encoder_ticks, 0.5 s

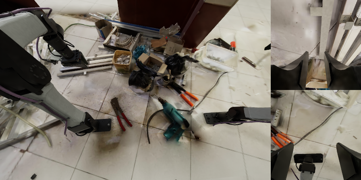R joints -12 85 110 -87 -5 -10, 273 -450 316, 48 -2 -87, -1 -100 1, 87. L joints 15 118 101 -75 0 -84, 380 469 97, -3 -1 -100, 99 17 -3, 32. Camera 30 165 526, 35 -4 -94, -6 -100 3
1914,3015,3305,1058,1993,1935,87,2224,3390,3195,1198,2048,1091,32

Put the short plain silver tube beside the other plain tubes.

done
